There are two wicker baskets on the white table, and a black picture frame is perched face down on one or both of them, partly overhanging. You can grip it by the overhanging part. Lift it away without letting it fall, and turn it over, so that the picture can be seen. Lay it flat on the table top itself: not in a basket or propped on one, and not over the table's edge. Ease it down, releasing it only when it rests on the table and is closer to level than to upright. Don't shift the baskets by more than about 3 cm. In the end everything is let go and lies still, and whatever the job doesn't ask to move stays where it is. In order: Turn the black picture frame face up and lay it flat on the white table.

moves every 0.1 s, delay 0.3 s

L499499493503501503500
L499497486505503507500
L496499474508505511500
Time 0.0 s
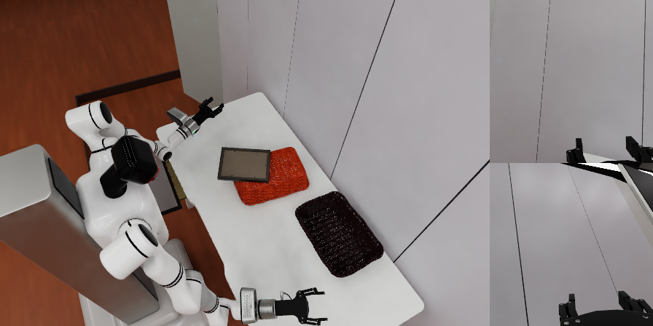C555 R558770313591460496505521402062e463755320 L469791535565486574574490433062e394759451

L491499467511505514500
L488502460514506517500
L487504454517508518500
L485508453518509518500
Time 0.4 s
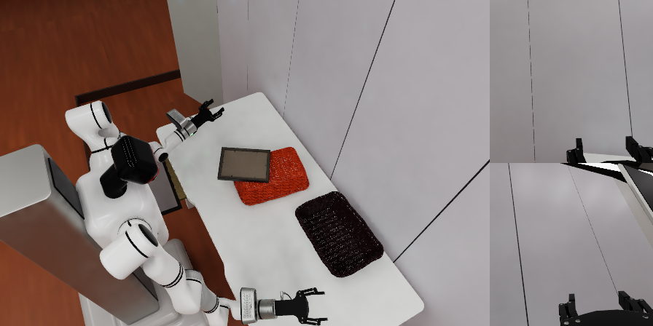C555 R558770313591460496505521402062e463755320 L469789527571487569570507429062e383760447

L485509453519509518500
L486511454521509517500
L486512454521509515500e478492497
L488512455522509514500e483492502
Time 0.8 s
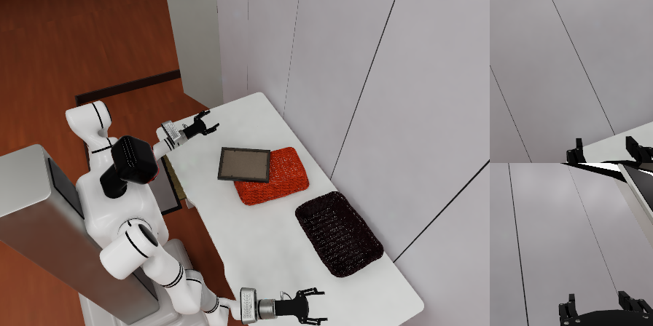C555 R558770313591460496505521402062e463755320 L466791507582490556554543428062e368759440

L489511459523510513500
L492512458524511512500
L494514457525511511500
L499513458525511510500
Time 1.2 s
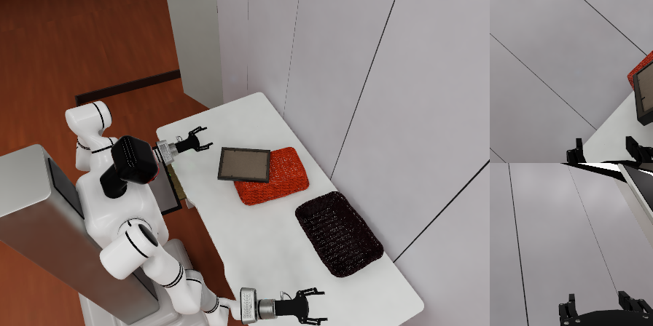C555 R558770313591460496505521402062e463755320 L462796487591494541531575442062e360757438

L503512459526512509500e500498510
L506509466523511507500e503498515
L508506478521510505500
L508503485515507503500
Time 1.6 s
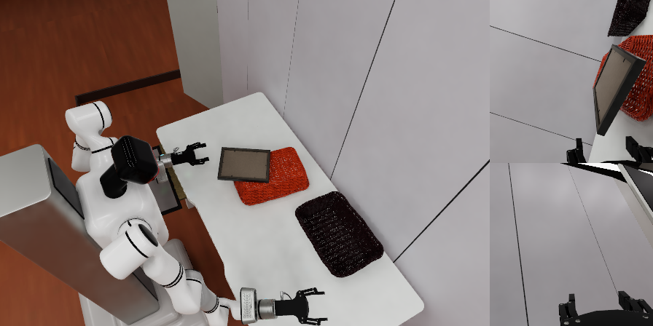C555 R558770313591460496505521402062e463755320 L461800471596497526511594468062e358756436

L507502488510505502500
L504501494505503501500
L502500498e501498508
Le500498507
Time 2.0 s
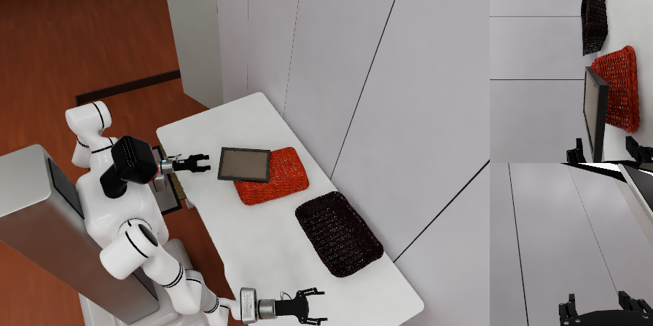C555 R558770313591460496505521402062e463755320 L464803460599500512501600497062e360756441

L499500502
hold
hold
hold
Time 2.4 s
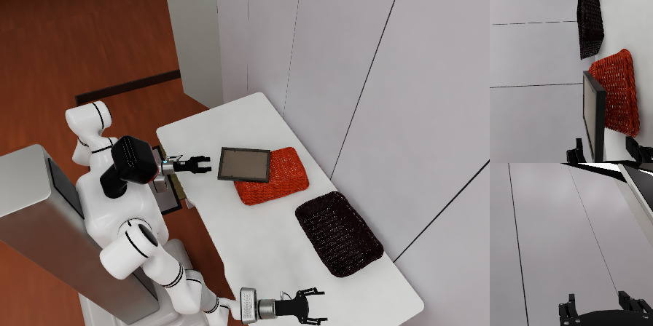C555 R558770313591460496505521402062e463755320 L465803458600500510500600501062e360756443

hold
L507500500
L514501501
L523502502
L529503502
L527502501e520504511
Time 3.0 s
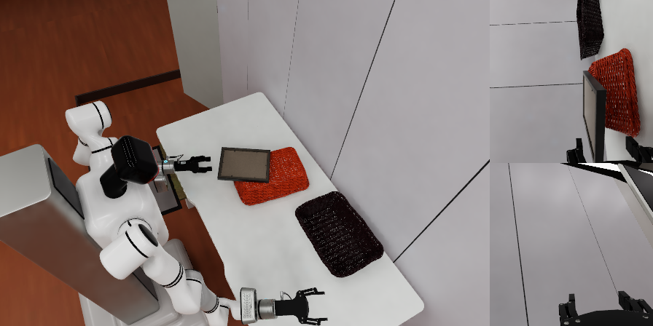C555 R558770313591460496505521402062e463755320 L465803459600500510500600501062e361756443

L522501500501500500500e517502511
L515500503501500500485
L509501501500500500485
L505501500500500500460
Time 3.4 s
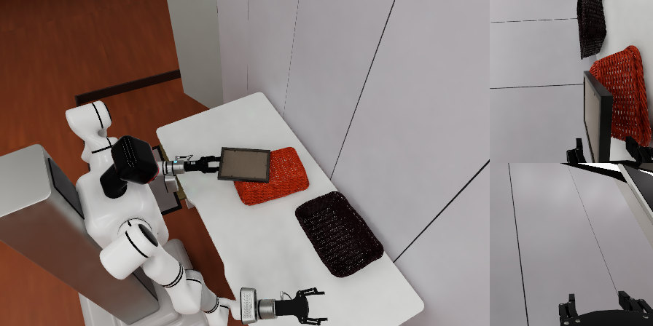C555 R558770313591460496505521402062e463755320 L476804459600500510500600502062e368758445

L502501500500500501460
L501501500499500501463
L500501501499500500481
L499501501500500500486
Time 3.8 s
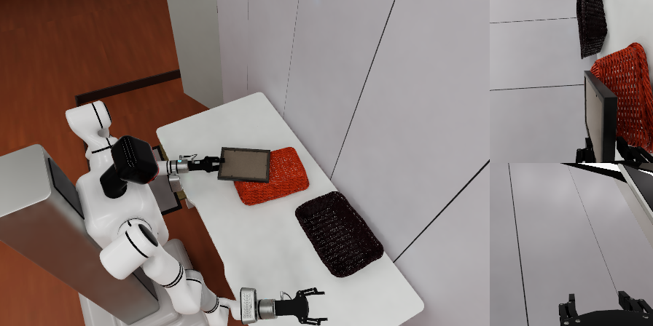C555 R558770313591460496505521402062e463755320 L479804460600500509500600503028e371758447

L500501500500500500486
L500501500500500500486
L500495500
L499489500500500501490
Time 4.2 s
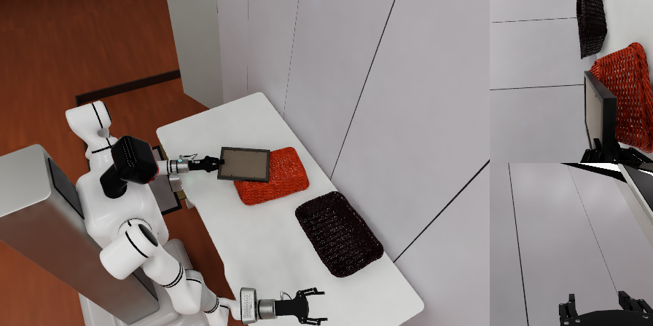C555 R558770313591460496505521402062e463755320 L480804460600500509500600502015e370758447

L493478500500500502490
L488469500
L485474500499499501490
L485483501
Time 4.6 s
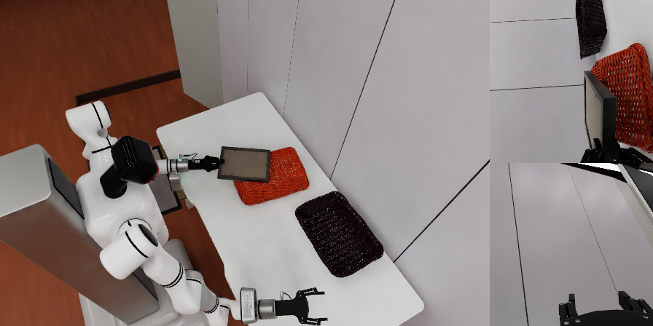C555 R558770313591460496505521402062e463755320 L479802460600502509498600502015e367756448

L491491501
L497495501
L500497500
L501496500
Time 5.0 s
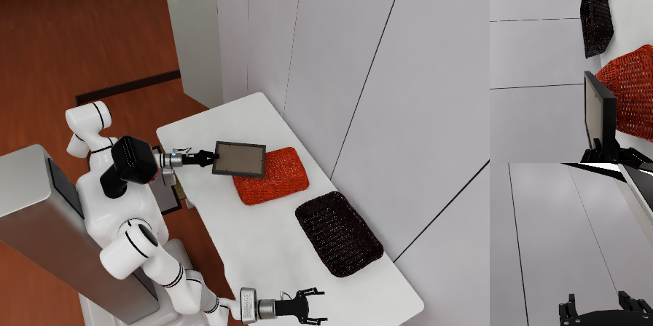C555 R558770313591460496505521402062e463755320 L474793459599504510496600501015e356751448

L501496500
L501496500
L501497499
L500497500
L500498500
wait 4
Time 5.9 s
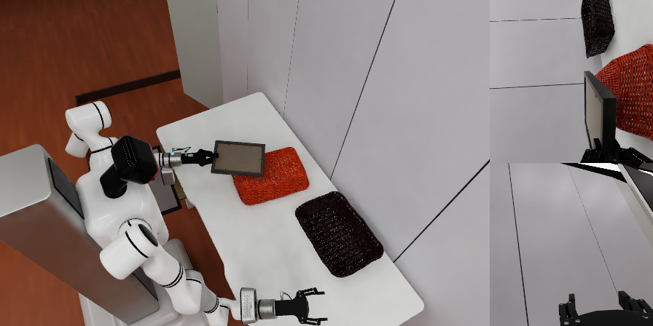C555 R558770313591460496505521402062e463755320 L474793460599503510496600501015e355751448

L498500504494500500490
L496499507488499499490
L493498512480498498490
L492499513472498497490
L490501518465497497490
L489501520461497496490
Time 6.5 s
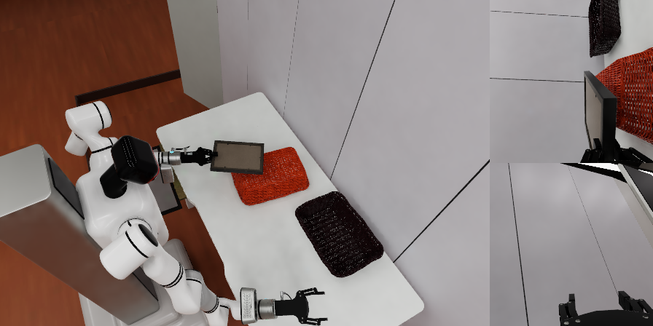C555 R558770313591460496505521402062e463755320 L473792461599504511498599486015e355750450

L488502520461497496490
L488503521461497496490
L488504521460497496490
L489505521461496497490
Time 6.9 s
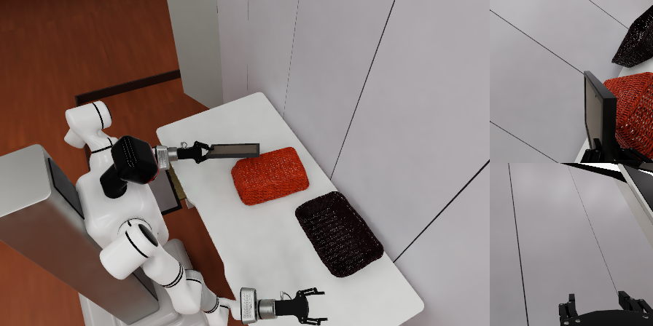C555 R558770313591460496505521402062e463755320 L469793468599504513506576435015e355746456

L489506520461496498490
L489507520460496498490
L489508520461495498490
L489508519461494498490
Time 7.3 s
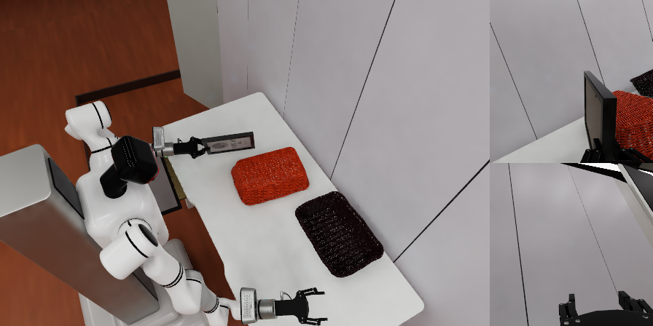C555 R558770313591460496505521402062e463755320 L464795475599506516514521403015e356743462

L490509518461494497490
L490510518461493497490
L492511517461492497490
L492512515461492496490
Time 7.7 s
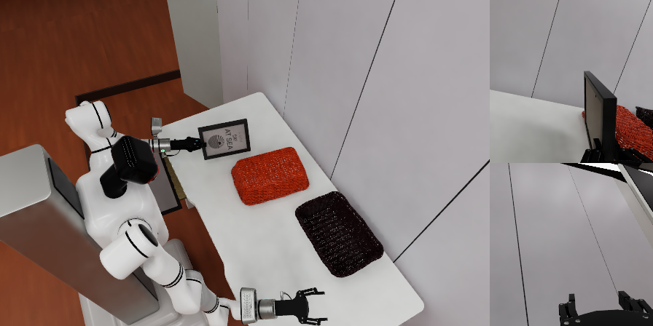C555 R558770313591460496505521402062e463755320 L459799482598512518521458412015e358739467

L493513514462492496490
L494513512462491496490
L496515509465491496490
L496518508469491497490
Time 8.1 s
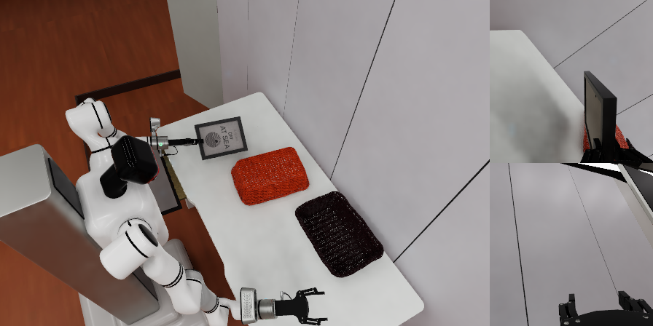C555 R558770313591460496505521402062e463755320 L455804488596518520525414456015e360739470

L498521505483495498490
L500524502496498500490
L502519499
L502513497
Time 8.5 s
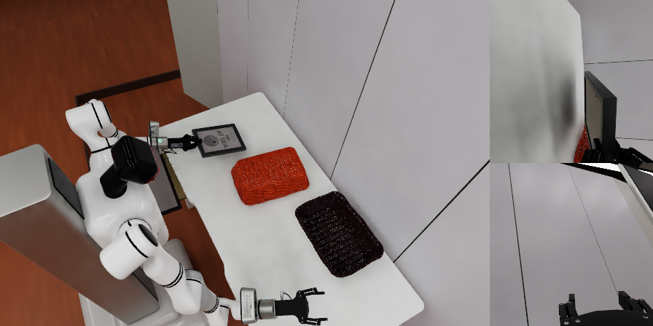C555 R558770313591460496505521402062e463755320 L453811492595522523522403506015e363741469

L501508498
L500506498
L499505499
L498505500
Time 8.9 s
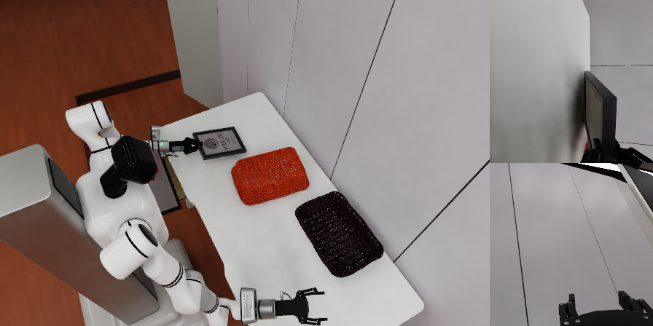C555 R558770313591460496505521402062e463755320 L453816492595522523520402508015e368747466

L498505500
L498505500
L498504500
L498503500
L499503500
L499503500
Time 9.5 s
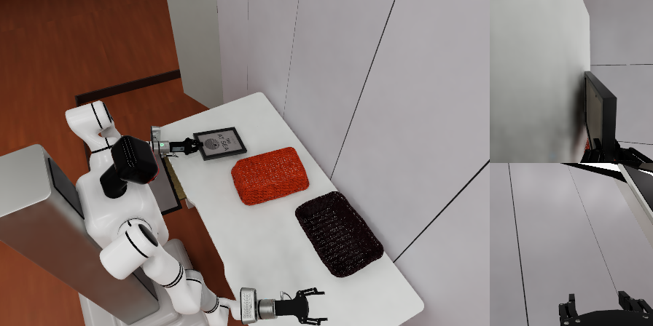C555 R558770313591460496505521402062e463755320 L454817492595521523520402508015e368747465

L499503500
L499502500
hold
hold
hold
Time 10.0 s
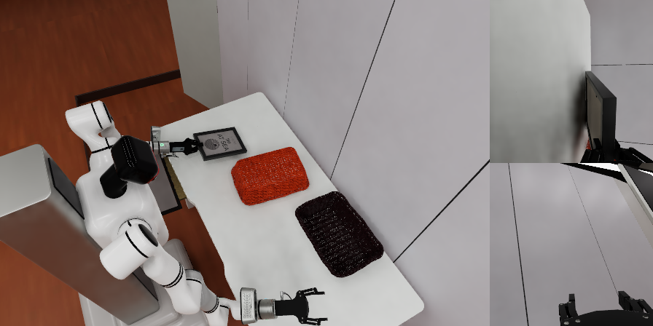C555 R558770313591460496505521402062e463755320 L453817492595522523521403508015e368747465

hold
L500501500500500502514
L501501501499500503513
L504495502499500504522
L506491503500500505515
L506488504499500505520
L506488504499499507514
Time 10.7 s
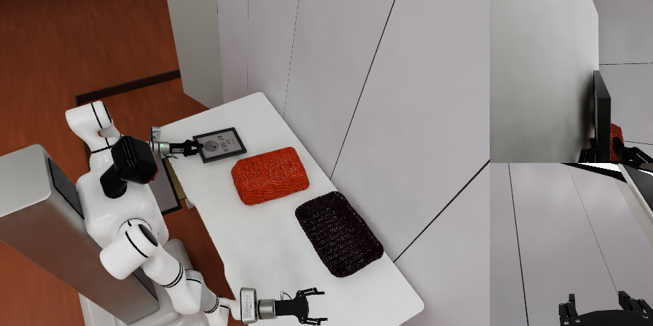C555 R558770313591460496505521402062e463755320 L452820491594527523526404509025e367746466

L507488504499500507515
L507488503498500507509
L505490503499500506505
L503491500498500505500
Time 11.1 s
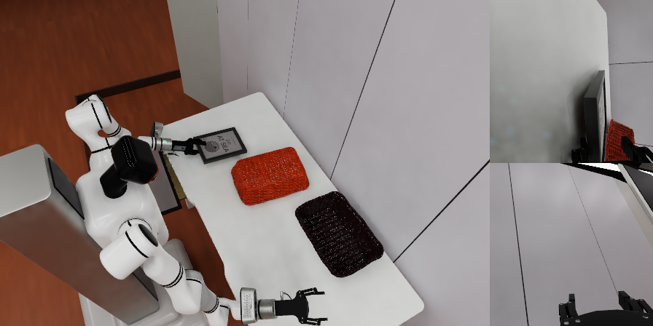C555 R558770313591460496505521402062e463755320 L454819492589540522539408510052e363736473

L497494499499500504500
L494494499500500502500
L489495498
L488492497
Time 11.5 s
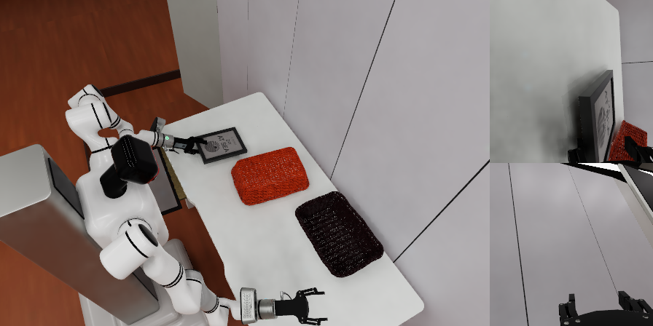C555 R558770313591460496505521402062e463755320 L454819492584550521548413512059e361729477

L486488496
L486484496
L487478497
L489475498
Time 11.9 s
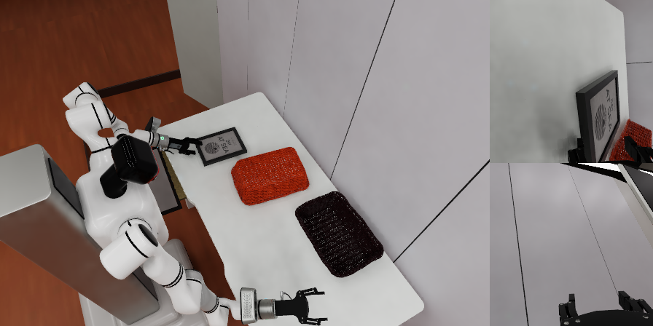C555 R558770313591460496505521402062e463755320 L448819491582553520552415512059e358727477

L493476499
L497479500
L502485501
L505489502
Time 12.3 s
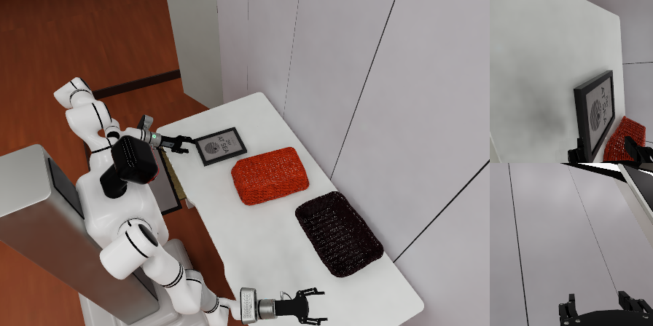C555 R558770313591460496505521402062e463755320 L440813489582553520552415513059e353720476

L506491501
L505492501
L505492501
L506492501
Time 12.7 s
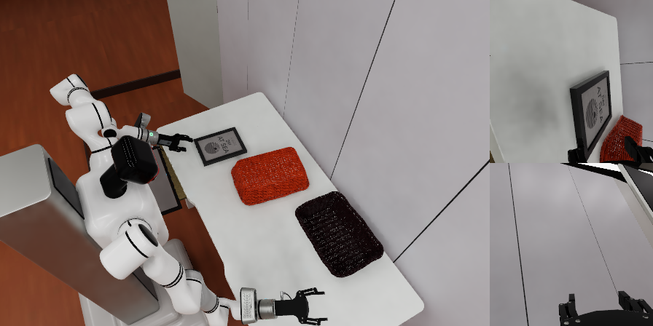C555 R558770313591460496505521402062e463755320 L439811489582553520552415512059e352717477

L504495501
L502497500
L502498500
hold
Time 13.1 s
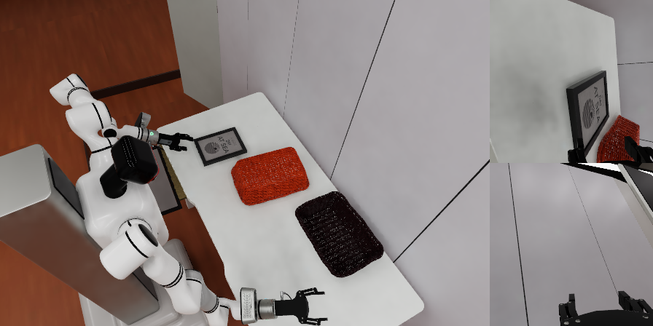C555 R558770313591460496505521402062e463755320 L440809489583552520551415512059e352717477

hold
hold
hold
hold
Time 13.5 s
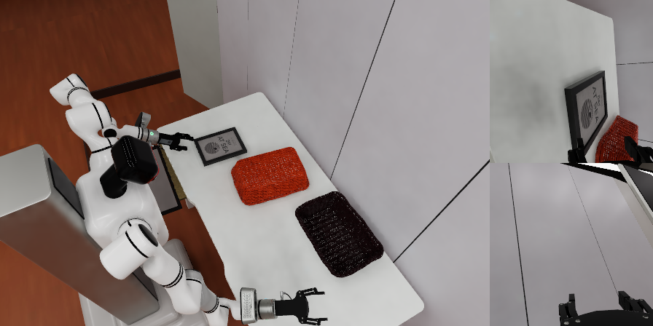C555 R558770313591460496505521402062e463755320 L440809489583552521550414512059e352717477

hold
hold
hold
hold
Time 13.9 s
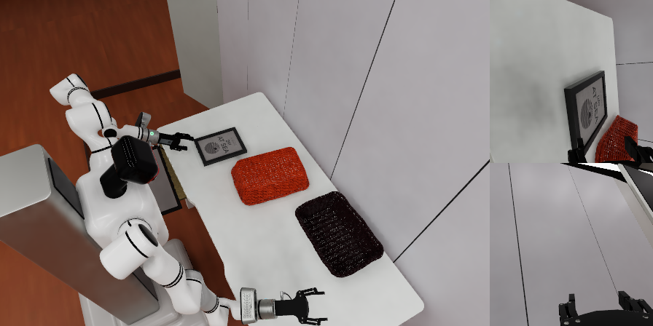C555 R558770313591460496505521402062e463755320 L440809489583552521550414512059e352717477

hold
hold
hold
hold
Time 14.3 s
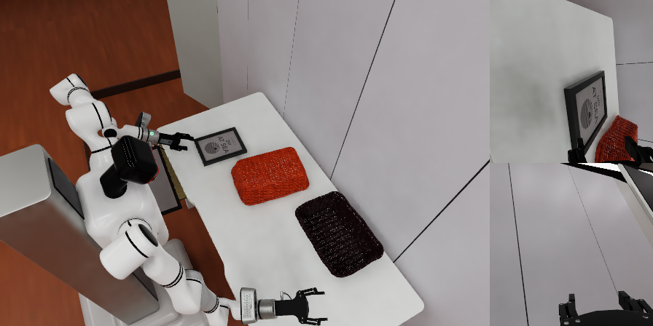C555 R558770313591460496505521402062e463755320 L440809489583552521550414512059e352717477

done
